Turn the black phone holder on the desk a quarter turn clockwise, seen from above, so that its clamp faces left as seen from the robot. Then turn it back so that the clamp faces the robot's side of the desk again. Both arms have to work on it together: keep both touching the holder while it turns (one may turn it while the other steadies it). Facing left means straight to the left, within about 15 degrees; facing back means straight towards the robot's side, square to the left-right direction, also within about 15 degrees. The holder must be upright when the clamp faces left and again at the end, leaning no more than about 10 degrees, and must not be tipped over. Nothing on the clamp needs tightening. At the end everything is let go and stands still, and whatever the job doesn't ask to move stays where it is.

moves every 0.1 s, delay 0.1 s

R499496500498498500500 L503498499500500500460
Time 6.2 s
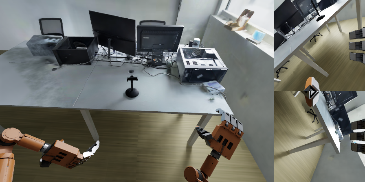C542 R609674365482577561402490484114e609638247 L401689345470525592595505530121e389637252 E500543

R499490501496496500500 L505496500501500500460
R498481500492491501500 L512491499502501498488
R496473500487487502500 L520488497502501497478
R489464499481480500500 L530485495503501497507
R486458499476475497500 L538482492504501496500
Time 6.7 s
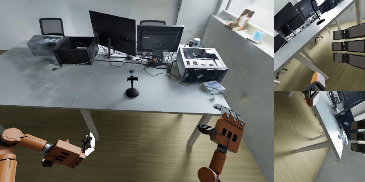C543 R607666365473586543406484471114e624635238 L408684344471523593596502530061e393637250 E500543

R480455499474471494500 L545481491505501495500
R475454500474468491500 L549482491504501495500
R470456500475465486500e582442556 L551484491504501495500
R461449498474459483500e586423584 L554484490505501495500
R454445495476452477500e574413596 L556487489505501495500
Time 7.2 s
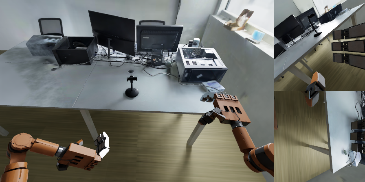C543 R597648367479597491424478439114e654618243 L436674339475518595596489527061e409638240 E500543

R451442490476447472500e556411603 L557488489504501495500
R449435489482444471500e534417601 L557490489504501495500
R445435485485440471500e515423599 L558491490505501495500
R440431484491438473500e496441592 L560493489504501495500e513493479
R434429484496437477500e478460586 L561493489504501495500e507494482
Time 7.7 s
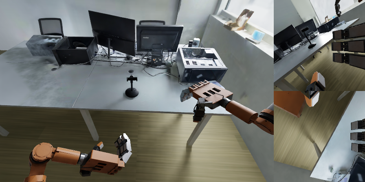C543 R580638365522592468458479412114e663601273 L468668333478512597594478525061e423634229 E500543

R427433482502439484500e468475573 L562494490505502496500
R423441480506442491500e461487561 L562496491505501496500
R426455478508450499500e460502543 L562497492504501495500e507495493
R436470476507460505500e461514527 L561497492504501495500e500498498
R449483476504471510500 L560498494505501495500
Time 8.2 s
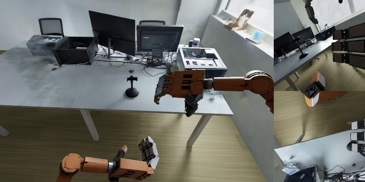C543 R552618358547588505527490404114e651596295 L497667328480508598592469521061e429631223 E500543

R454489477502475512500 L560498495505501495500
R461492477500479512500e463527503 L551499496504501496500e505499510
R466494478499481511500e461527501 L544499498503501497500e497503515
R474497481498485509500 L533500500503501498500
R480497484498488507500 L526500500503500498500
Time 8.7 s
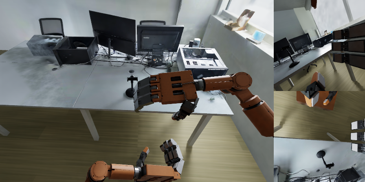C542 R532613347523595523564503423114e634607298 L524666327482502598590460518061e432630226 E500543

R488499490499493505500 L516500500e492505513
R493500494499496503500e484509498 L510500500501500499500e485508516
R498500497e488507498 L504501502
hold
hold
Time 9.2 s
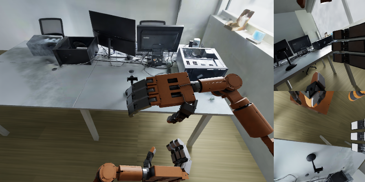C542 R526612342514596523572507430114e626611298 L531666327482501598589458517061e431631230 E500543

R501501501
R501501501
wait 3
B505502501
B509504501
B514505501
B518506500
B519507500
B519507500
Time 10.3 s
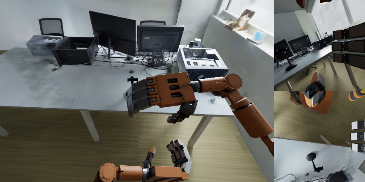C542 R526612343514596523571507430114e626611298 L531666327482501598589458517061e431631230 E500543

B519507500
B519507500
B519507500
B519507500
B519507500
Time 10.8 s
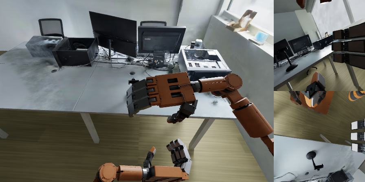C542 R526612343514596523571506430114e627611298 L531666327482501598589458517061e431631230 E500543

B519507500
B519507500
B519507500
B519507500
B519507500
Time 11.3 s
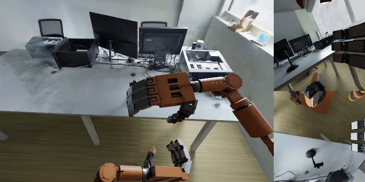C542 R526612343514596523571506430114e626611298 L531666327482501598589458517061e431631230 E500543

B519508500
B519508500
B519508500
B520507500
B520507500
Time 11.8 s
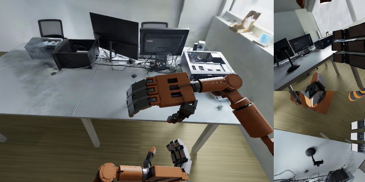C542 R526612343514596523571506430114e627611298 L531666327482501598589458517061e431631230 E500543

B520507500
B519507500
B519507500
B519507500
B519507500
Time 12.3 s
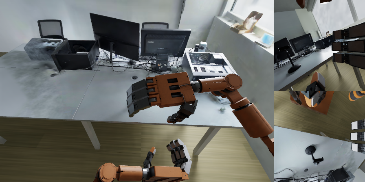C542 R526612343514596523571506430114e627611298 L531666327482501598589458517061e431631230 E500543

B519507500
B519507500
B519507500
B519507500
B519507500
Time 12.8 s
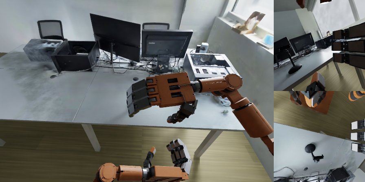C542 R526612343514596523571506430114e627611298 L531666327482501598589458517061e431631230 E500543

B519507500
B519507500
B519507500
B519508500
B519508500
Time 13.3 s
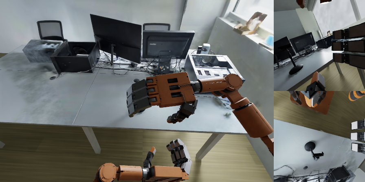C542 R526612343514596523571506430114e627611298 L531666327482501598589458517061e431631230 E500543

B519508500
B519507500
B519507500
B519507500
B519507500
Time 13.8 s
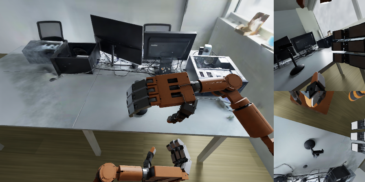C542 R526612343514596523571506430114e627611298 L531666327482501598589458517061e431631230 E500543

B520507500
B520507500
B519507500
B519507500
B519507500
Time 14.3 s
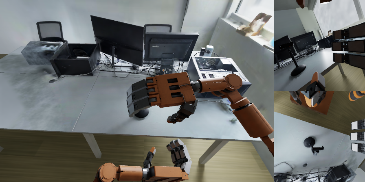C542 R526612343514596523571506430114e627611298 L531666327482501598589458517061e431631230 E500543

B519507500
B519507500
B519507500
B519507500
B519507500
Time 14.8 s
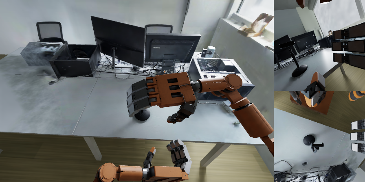C542 R526612343514596523571506430114e627611298 L531666327482501598589458517061e431631230 E500543

B519507500
B519508500
B519508500
B519507500
B520507500
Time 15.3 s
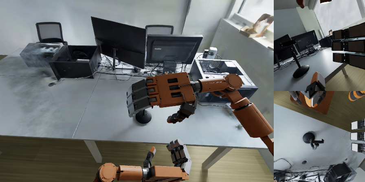C542 R526612343514596523571506430114e627611298 L531666327482501598589458517061e431631230 E500543

B520507500
B520507500
B519507500
B519507500
B519507500
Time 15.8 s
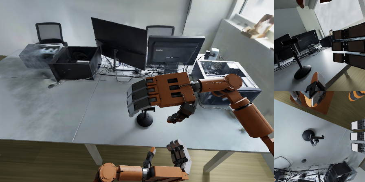C542 R526612343514596523571506430114e627611298 L531666327482501598589458517061e431631230 E500543

B519507500
B519507499
B519507500
B519507500
B519508500
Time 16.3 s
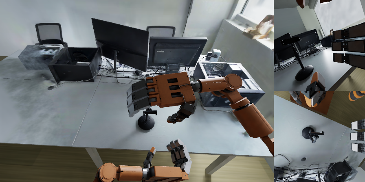C542 R526612343514596523571506430114e626611298 L531666327482501598589458517061e431631230 E500543

B519508500
B519508500
B519507500
B519507500
B519507500
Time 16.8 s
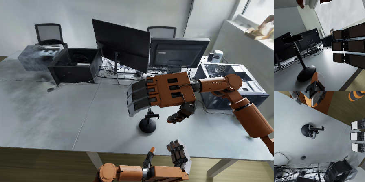C542 R526612343514596523571506430114e627611298 L531666327482501598589458517061e431631230 E500543

B519507500
B519507500
B519507500
B519507500
B519507500
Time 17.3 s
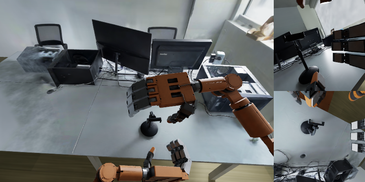C542 R526612343514596523571506430114e627611298 L531666327482501598589458517061e431631230 E500543

B519507500
B519507500
B519507500
B520507500
B520507500
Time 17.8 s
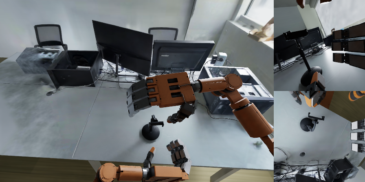C542 R526612343514596523571506430114e627611298 L531666327482501598589458517061e431631230 E500543

B515506500
B510504500
B505502500
hold
hold
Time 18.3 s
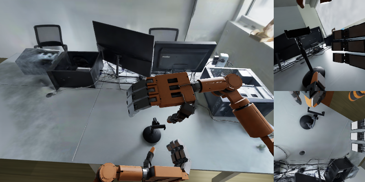C542 R526612343514596523571506430114e626611299 L531666327482501598589458517061e430631231 E500543

hold
R503502500500496500491 L497500507500500500490
R505504500500492500491 L495501515500501500490
R506509501499487500500 L493502527e489506530
R507513500499483500500 L492503534e487505538
R506518500499481500500e469493515 L491502538
R504519499499481500500e464493515 L492502537
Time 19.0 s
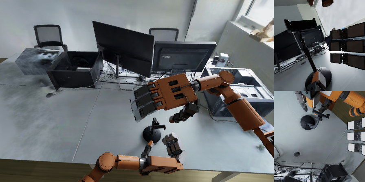C542 R530617343509596525584506447105e621608303 L528667338483500599589458516050e427632242 E500543

R501521498500487500500 L494502534
R500521499500493500500 L495502531e494497532
R500521499499497500500 L497500526e492497530
R500519499 L497499522
R500516499e491508494 L499500517
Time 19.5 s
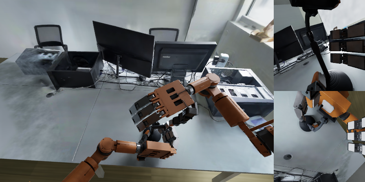C542 R530628344505596526592506461105e611607306 L525668354483500599589458516050e426631257 E500543

R500514499e490508494 L499500514
R499509499 L499499509e494498513
R500505500 L500499505e492499511
R500503500 L500500503
hold
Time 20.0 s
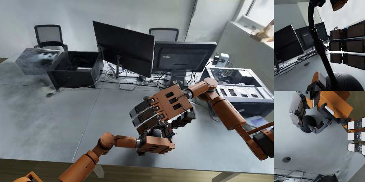C542 R531633343505596526592506461105e609609304 L525668359483500599589458515050e425630263 E500543

hold
hold
hold
R499501500501500500460 L498501499500500500489
R498502499501500500460 L497502499500500500489
R497502499501500499484 L496502499
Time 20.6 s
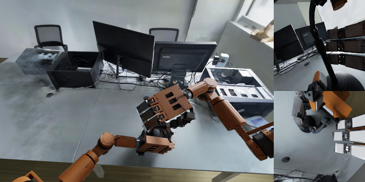C542 R530633343504596526592506462064e609609304 L524668359483500599589458516038e424630264 E500543

R496502499500500499477 L496501498
R498501500 L498501499e492501503
R499500499 Le494500504
hold
hold
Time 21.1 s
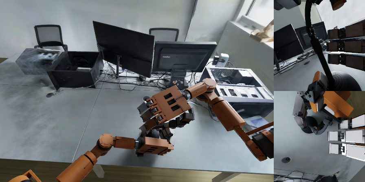C542 R529634343506596527592505461045e608610304 L524670358483501599589458515038e422630264 E500543

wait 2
L500499500500500500489
L501499500500500500489
L501500501500500500495
L501500501500500500491
L502499500500500500495
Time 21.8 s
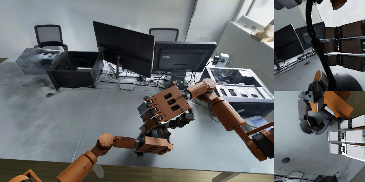C542 R529634343506596526592505461045e608610304 L523669359483501599589458516018e422630264 E500543

L501499500500500500495e496500503
Le495500503
hold
hold
hold
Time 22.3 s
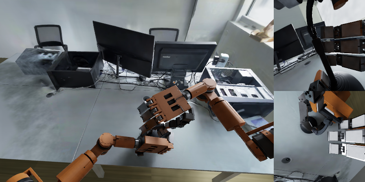C542 R529634343506596526592505461044e609610304 L523669359482501598589458516013e421630265 E500543

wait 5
R499500500501502500500
R497500499500505501500
R494499498500512501500
R492498498500518500500
R491499498500520500500
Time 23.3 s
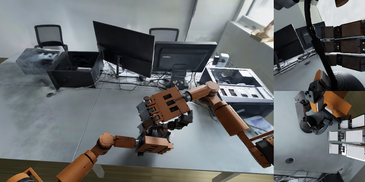C542 R527634342509596525587505450044e612615298 L523669359483500598589458516013e421630265 E500543

R490499499500520500500e507524467
R490499500500520500500e503522467
R490498500500521500500
R490499500500521500500
R490499501501520500500
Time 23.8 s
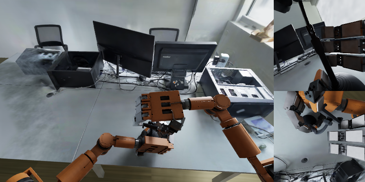C542 R522633341517596520563505422044e616626282 L524669359483500598589458516013e421630265 E500543

R490500503501520500500
R491501503500520500500
R491500503500519500500
R492500504501517500500e486510480
R493500505501515500500e483509481
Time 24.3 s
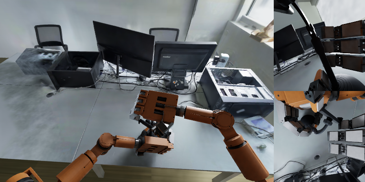C542 R517633342523597512531504405044e615632270 L524669359483500598589458516013e421630265 E500543

R494500504500514500500
R494500505500514500500
R494500505501514499500
R495500505501514499500
R495500505500514500500
